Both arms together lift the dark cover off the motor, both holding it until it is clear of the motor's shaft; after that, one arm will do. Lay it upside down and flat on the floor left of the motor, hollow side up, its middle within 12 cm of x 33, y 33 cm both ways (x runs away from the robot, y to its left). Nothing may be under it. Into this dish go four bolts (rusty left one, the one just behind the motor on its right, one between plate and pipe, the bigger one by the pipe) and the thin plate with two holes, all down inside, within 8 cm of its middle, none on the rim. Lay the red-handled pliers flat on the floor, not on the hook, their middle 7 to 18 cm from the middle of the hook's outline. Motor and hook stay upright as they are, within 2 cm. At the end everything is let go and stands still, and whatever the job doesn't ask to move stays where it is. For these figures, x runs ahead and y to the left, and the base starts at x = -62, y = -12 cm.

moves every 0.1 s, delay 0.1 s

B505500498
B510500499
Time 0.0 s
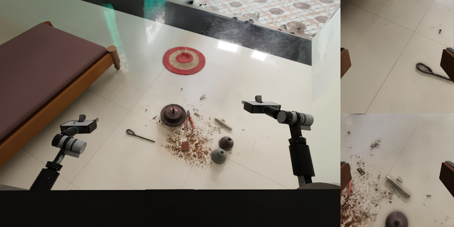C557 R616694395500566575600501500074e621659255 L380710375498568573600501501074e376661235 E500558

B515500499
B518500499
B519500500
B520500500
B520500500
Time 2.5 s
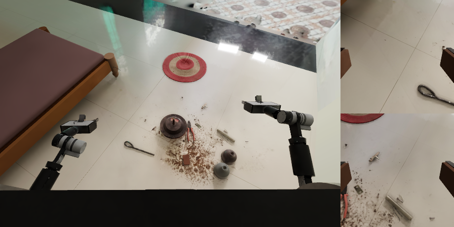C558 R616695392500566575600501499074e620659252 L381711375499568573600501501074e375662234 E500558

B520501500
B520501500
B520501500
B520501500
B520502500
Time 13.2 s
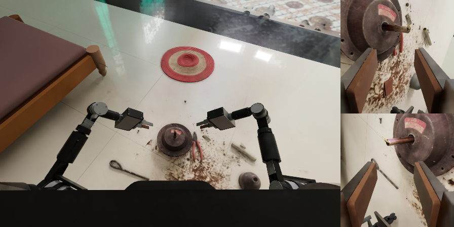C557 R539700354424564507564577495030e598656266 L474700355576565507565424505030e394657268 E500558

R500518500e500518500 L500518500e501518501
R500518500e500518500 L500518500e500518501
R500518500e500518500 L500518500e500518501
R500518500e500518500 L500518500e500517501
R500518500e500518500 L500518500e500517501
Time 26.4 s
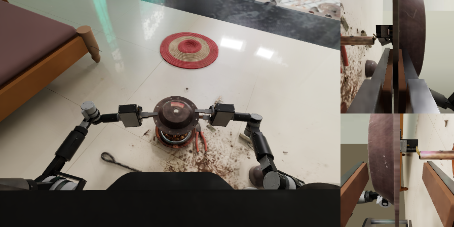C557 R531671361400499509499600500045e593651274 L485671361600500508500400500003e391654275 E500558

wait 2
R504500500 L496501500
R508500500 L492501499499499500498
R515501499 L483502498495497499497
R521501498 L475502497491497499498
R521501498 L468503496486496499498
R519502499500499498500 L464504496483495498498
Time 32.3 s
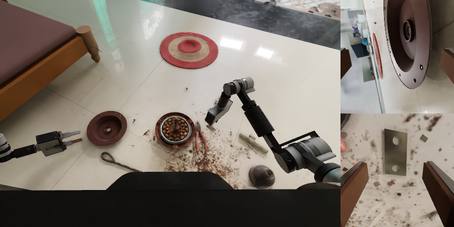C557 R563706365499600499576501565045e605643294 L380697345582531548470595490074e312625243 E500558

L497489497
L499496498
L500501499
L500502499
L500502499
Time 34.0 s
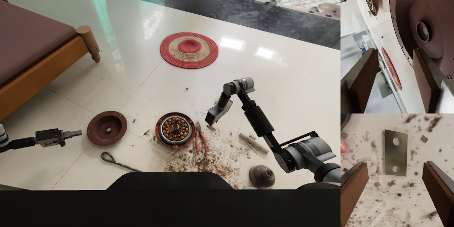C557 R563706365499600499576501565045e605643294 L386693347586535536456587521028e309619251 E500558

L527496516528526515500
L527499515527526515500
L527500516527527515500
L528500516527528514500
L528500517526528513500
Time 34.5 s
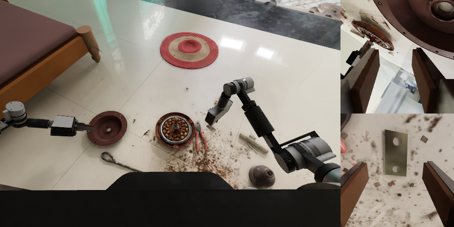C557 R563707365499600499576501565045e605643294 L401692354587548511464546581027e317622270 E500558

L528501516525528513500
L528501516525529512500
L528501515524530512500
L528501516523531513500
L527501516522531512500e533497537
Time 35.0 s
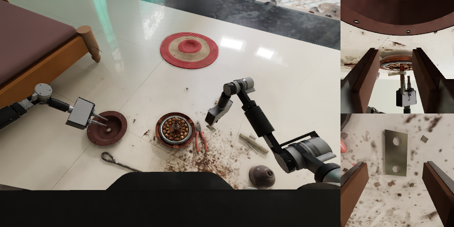C557 R563707365499600499576501565045e605643294 L416693362573568492514496599027e330621292 E500558

L529500516521531512500e536497535
L529501515519531512500
L528503515518533513500
L527504515518532514500
L527506515517532514500e548501523
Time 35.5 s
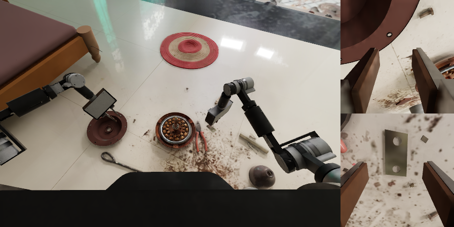C557 R563707365499600499576501565045e605643294 L430695370545588485572474564026e350617311 E500558

L525510514515532515500e554506518
L526514513513530515500
L525515513513531516500
L521514510510525513500e548508504
L517515508507519511500e544515496
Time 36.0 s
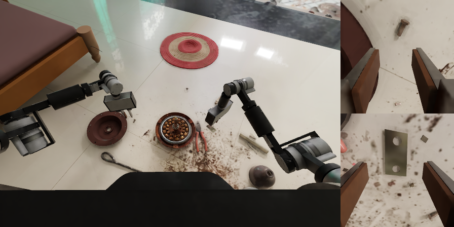C557 R563707365499600499576501564045e605643294 L443702377510599494599491505026e375616321 E500558

L513514503504512507500
L507510502502506503500
L502506501e512512492
L500502500e511516488
L502502498
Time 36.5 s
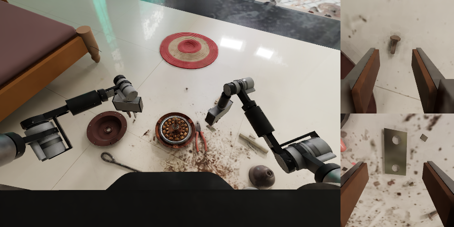C557 R563707365499600499576501565045e605643294 L446707379499600500599501489026e388622318 E500558

hold
hold
hold
R500506500 L499506501500502500500
R499511500 L499511501500505500500
R499518499 L498518500500508500500e511511491
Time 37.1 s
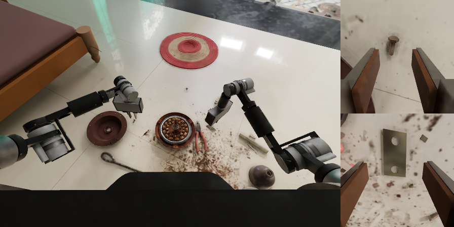C557 R563709365499600500577501564045e605643293 L446710379500600500599500485026e390624316 E500558

R499523500 L497523500500511500500e515513489
R499520499500500499500 L500521498499509500500
R499516499 L499516499500506500500
R500510499 L499510500
R500504499 L499505499e508505495
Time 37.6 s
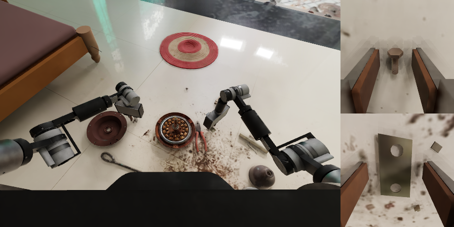C557 R562717365500600500577500564045e604644292 L446718379500600500596500472026e394627314 E500558

Le508505496
L501501499
hold
hold
hold
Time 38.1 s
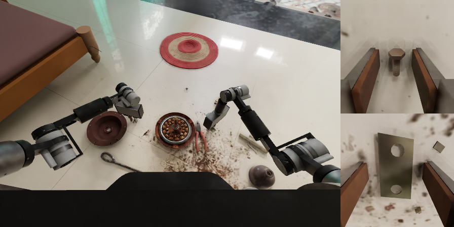C557 R562718365500600500577500564045e604644292 L446719379500600500596500471026e395628313 E500558

hold
R500501500
R500502500
R500502500
hold
R500502500
R500502500
R500502500
R500502500
R500502500
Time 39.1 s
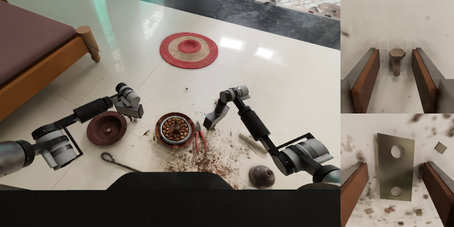C557 R562719365500600500576500564045e604644292 L446719379500600500596500471026e395628313 E500558

R500500500
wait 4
R500501500
R500501500500500500460 L500501500500500501474
R500501500500500500460 L500501500500500501474
R500501500500500500474 L501500500500500500489
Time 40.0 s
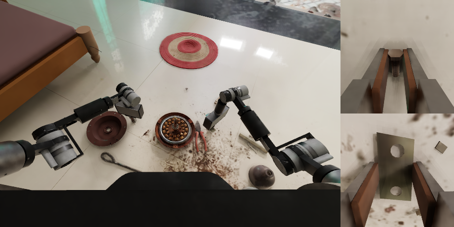C557 R562719365500600500576500565027e604644292 L446719379499600500596501471011e395628313 E500558

R500501500500500500474 L500500500500500500489
R500501500500500500474 L500501500500500500489
R500490500 L500490500
R500479500 L500478500
R500476501 L501475501
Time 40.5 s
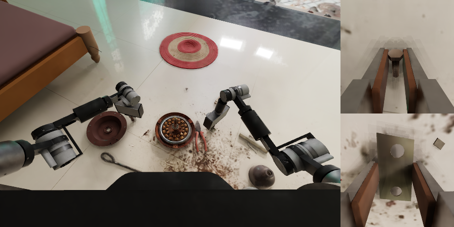C557 R562714365500600499576500565027e604643292 L446714379499600499596501471011e394628313 E500558

R500475501 L500476501
R500486501 L500487501e502502499
R500498502 L501498501e504503498
hold
hold
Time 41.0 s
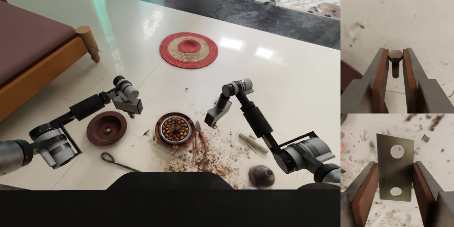C557 R562708365500600500576500565027e605643293 L446708379499600500596501471011e392628313 E500558

hold
L492499498
L485498496
L470496493500502500490
L457494489499504500490
L446493486499504500490
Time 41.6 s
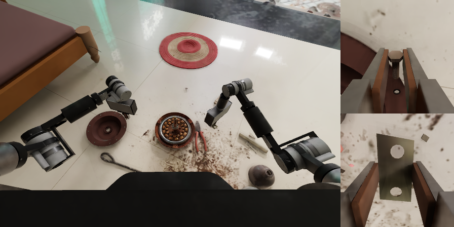C557 R562708365500600500576500565027e605643293 L433706376499600499595500468011e380630309 E500558

L439491485500504500490
L438493485500504500490
L441497486500504501490e456505476
L454508489500503501490e470506479
L469518492500502500490
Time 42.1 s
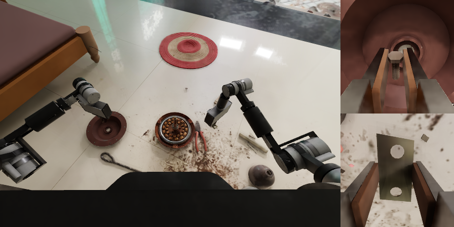C557 R562708365500600500576500565027e605643293 L403704369499600499592501462011e358633300 E500558

L483524495
L494528497
L498521498
L500514499
L500508499500501500514
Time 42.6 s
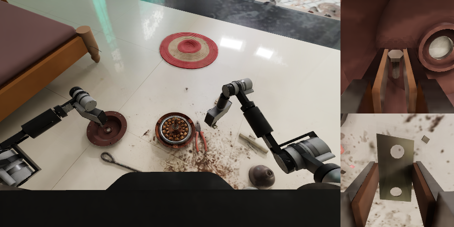C557 R562708365500600500576500565027e605643293 L399715368499600499592501461011e355635296 E500558

L500503499500501500512
hold
hold
hold
hold
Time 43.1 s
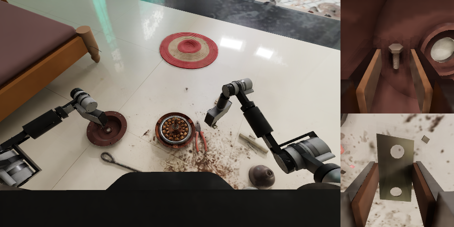C557 R562708365500600500576500565027e605644292 L399716368499600499592501460023e354635296 E500558

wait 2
R497500494 L500495500
R495499488 L500489500
R490499476 L500479498
R486499465 L500471494
R483499456 L500472481500499500540
R480498451 L499474468500499500540
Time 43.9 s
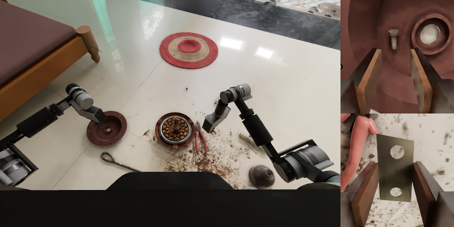C557 R556707350500600500576500564027e604649283 L399703363499600499592501460045e350635293 E500558

R480498450 L499483453500500499528
R480497449 L500491442500500499511
R480498450 L499496449
R480498452 L499497459
R484498461 L500498475e497508481
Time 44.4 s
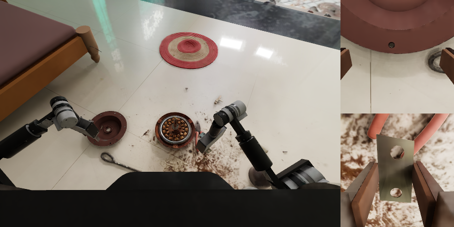C557 R546705326500600500576500564027e601655269 L398697340500600499592500460073e342638281 E500558

R488499470 L500500488e501506490
R493500483 L501501495
R497500493
R499500497
hold
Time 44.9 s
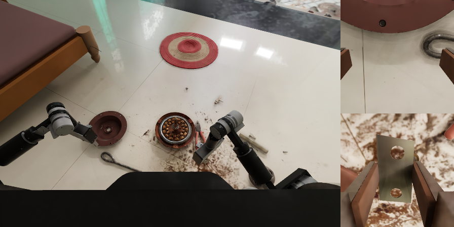C557 R542704315500600500576500565027e599658261 L398697335500600499592500460073e340640276 E500558

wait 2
B502505506
B503509511
B505513516
B506516519
B506517521
B506517522
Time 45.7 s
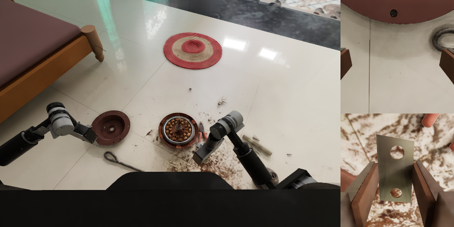C557 R540706315500600500575500566027e599659262 L397698332500600499593500462073e340641272 E500558

B507517522
B507517522
B507517522
B507517522
B507517522
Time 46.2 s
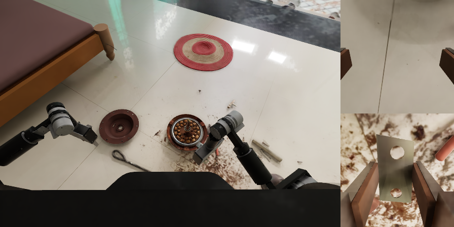C557 R544703314500600500575500566027e603656262 L400696331500600499593500463073e344639271 E500558

B507517522
B507517522
B507517522
B507517522
B507517522
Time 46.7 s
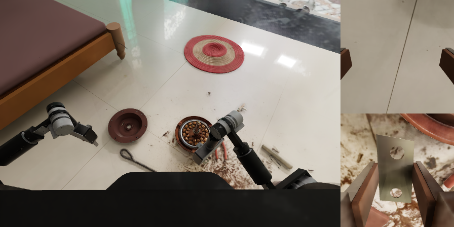C557 R538704313500600500576500565027e595658259 L394697333500600499592500461073e337640274 E500558

B507517522
B507517522
B507517522
B507517522
B507517522
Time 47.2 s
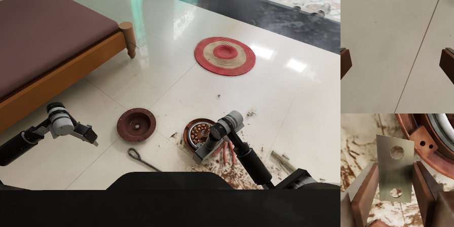C557 R542706313500600500575500567027e601659261 L398699329500600499593500463073e342642269 E500558

B507517522
B507517522
B507517522
B507517522
B507516522
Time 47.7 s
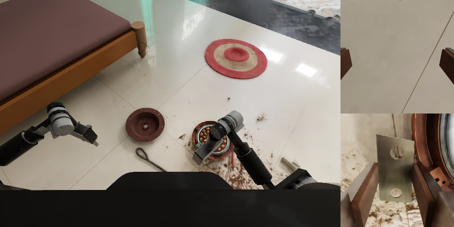C558 R541704314500600500575500566027e599657261 L397696331500600499592500462073e340639272 E500558

B507516522
B507516522
B507517522
B507517522
B507517522
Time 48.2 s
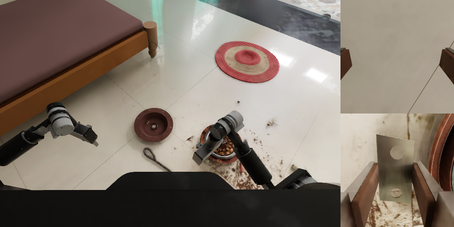C558 R541707313500600500575500566027e600660260 L398699330500600499593500462073e341642271 E500558

B507517522
B507517522
B507517522
B507517522
B507516522
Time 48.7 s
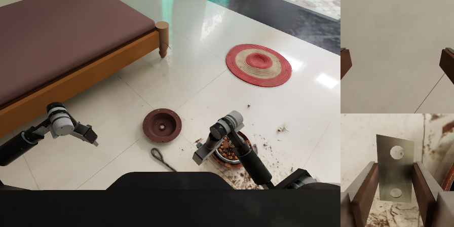C557 R539705313500600500574500567027e598658261 L395697329500600499593500463073e339641269 E500558

B505512517
B504508511
B503504506
hold
hold
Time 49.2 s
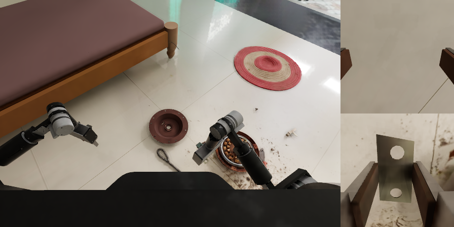C557 R544705314500600500576500565027e601658262 L400697333500600499592500461073e343641274 E500558

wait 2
R496500507500502500490
R492499513500504500490
R483497526500507500490
R476495538500510500490
R470493548500513501490
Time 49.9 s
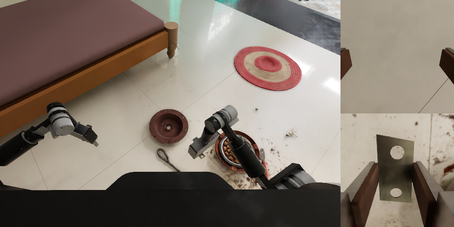C557 R537704325500600499582500557027e593653270 L400697333500600499592500461073e343641274 E500558

R466492554500515501490
R465491555501515500490
R465491555501515500490
R467494551500514500490
R469497548500513500490e472451546
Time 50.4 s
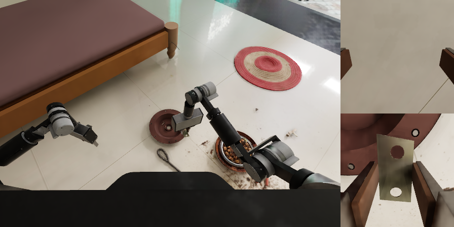C557 R519701355500600500595500530027e574637290 L400698333500600499592500461073e343641273 E500558

R477507536500509500490e480457537
R486516526500506499490
R492523514500504500490
R498525504
R500520500
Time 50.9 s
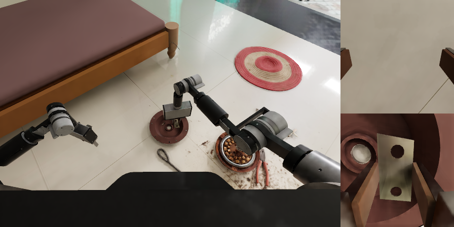C557 R511709367499600501598501519027e565620303 L400698333500600499592500461073e343641273 E500558

R500511499
R500506499499500500514
R500503500499500500511
R500501501500499500505
hold
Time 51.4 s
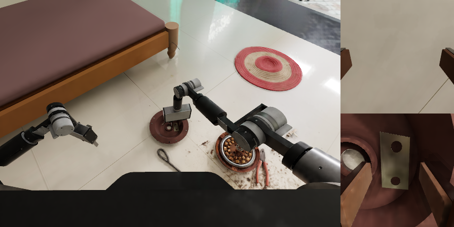C557 R511714367499600500598501519038e563617304 L400698333500600499592500461073e343641273 E500558

hold
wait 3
R500495500
R500489500
R503479500
R506471500500502500500
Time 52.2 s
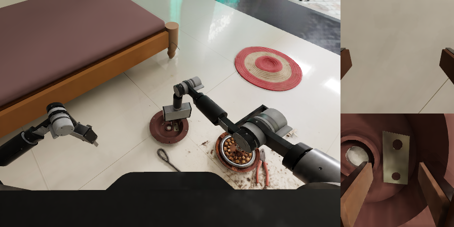C557 R511708367499600500598501520038e566620303 L400698333500600499592500461073e343641273 E500558

R519475499501504500500
R531479498501504500500
R547490496500506500492
R559499496500509500492
R565503495500509500500
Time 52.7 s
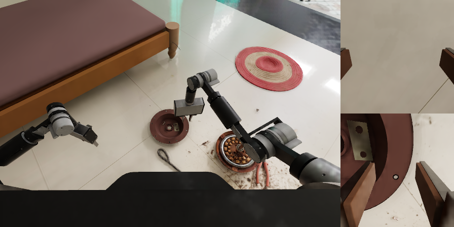C557 R528698365500600500599500511032e579632299 L400698333500600499592500461073e343641274 E500558

R566503495500509500500
R566504495500509500500
R567504495500509500500e547518487
R566503494500509500500
R567503494500510500500
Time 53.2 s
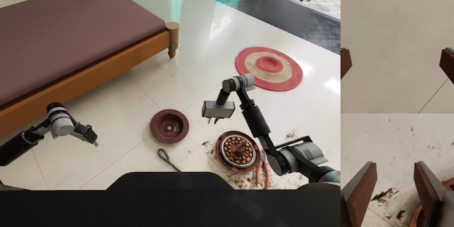C557 R564699362499600500600501494031e603644291 L400698333500600499592500461073e343641274 E500558

R567503494500510500500
R566503493500509499500
R566503488500509499500
R563502484500509500500
R561503476500509500500
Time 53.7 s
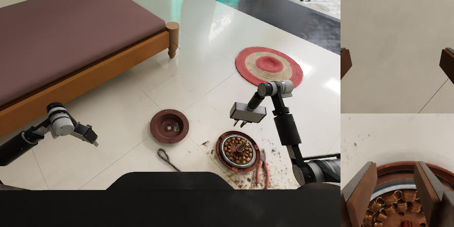C557 R603700357499600500597501475031e627650279 L400697333500600499592500461073e343641274 E500558

R558503469500509500500
R557503465500509499500
R556503462500509499500
R551506463500509500500
R546508467500508500500
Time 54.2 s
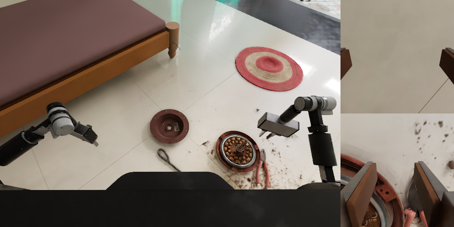C557 R633702338500600501591501459031e645652261 L400697333500600499592500461073e343641274 E500558

R535510475499506500500
R523513483499504500500
R511511491
R503508496
R501505499
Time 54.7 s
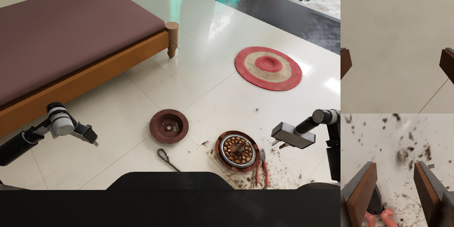C557 R644707331500600500589500454031e651652250 L400697333500600499592500461073e343641274 E500558

hold
Re495502500
Re495502500
hold
hold
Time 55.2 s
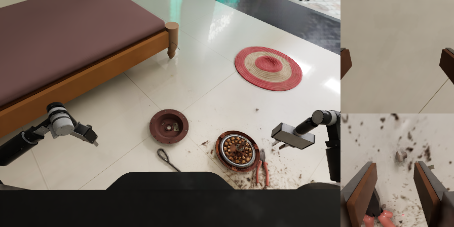C557 R644707330500600500589500454031e651653249 L400697333500600499592500461073e343641274 E500558

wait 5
R501506500500498500500
R501511499500495500500
R502518498500491500500
R504524498500489500500
R503521498500492500500
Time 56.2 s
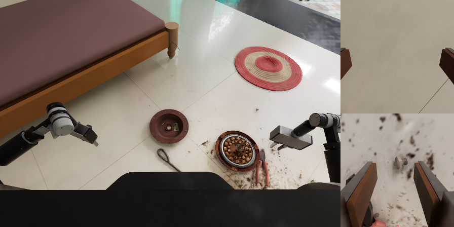C557 R645714330500600501594501465031e651653247 L400697333500600499592500461073e343641274 E500558

R502516498500494500500
R501509498499497500500
R500504499
R500502501500500500469
R500501500500500500469
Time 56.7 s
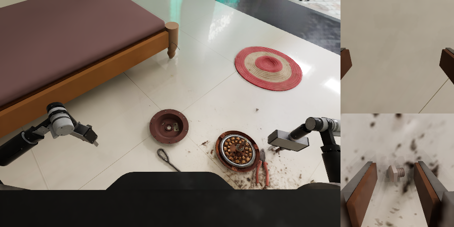C557 R646719330500600500595500470012e652652246 L400697333500600499592500461073e343641274 E500558

R500501500500500500489
R500500500500500500489
R500500500500500500489
R500490500
R500479500
R501475501
R501475501
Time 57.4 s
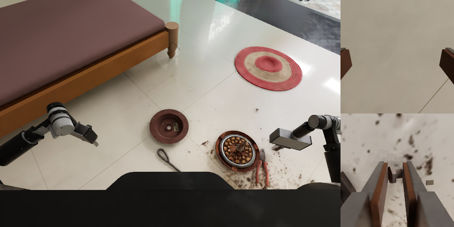C557 R645713329499600500595500470012e653652247 L400697333500600499592500461073e343641274 E500558

R501487501
R500498501
hold
hold
R495500506
R489499510
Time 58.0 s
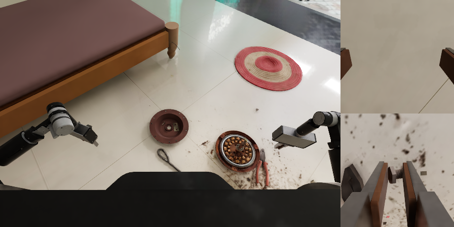C557 R645708330500600500595500470012e652652251 L401697333500600499592500461073e343641274 E500558

R476498521500498500490
R466498530
R457497538501498500490
R451496543501497500490
R448496542500497500490
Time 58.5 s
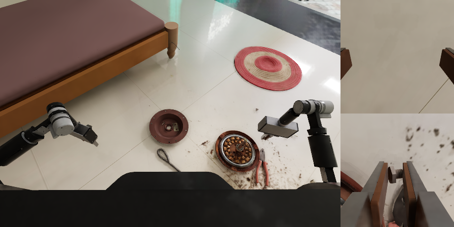C557 R626707347500600500596500474012e640652266 L400697333500600499592500461073e343641274 E500558

R447496540500497501490
R444496533501497501490
R441495526501497500490
R437496515500497500490
R434496507500497501490
